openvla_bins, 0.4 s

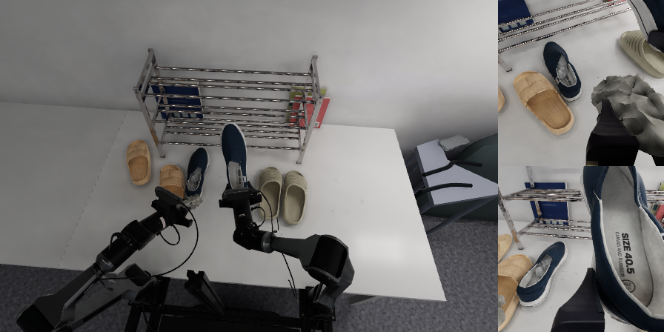R -39 72 956, -14 -64 75, 99 -12 9, 69. L -216 130 900, 37 -24 90, 87 42 -24, 28. Camera 1042, 2 -54 -84

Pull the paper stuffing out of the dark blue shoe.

129 159 149 104 128 120 72 128 128 127 130 128 128 60
